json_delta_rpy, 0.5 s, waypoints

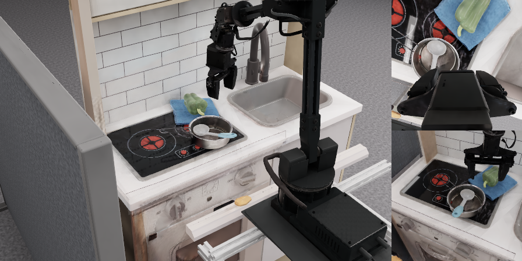R 302 -29 113, -1 3 -100, 37 -93 -3, 56. Camera -462 528 651, 69 -44 -57, -54 -84 0

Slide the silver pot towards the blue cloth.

{"arm": {"position": {"x": -0.1, "y": 0.0, "z": 1.8}, "rotation": {"roll": -0.8, "pitch": 0.5, "yaw": -0.6}, "grip": 1.00}}
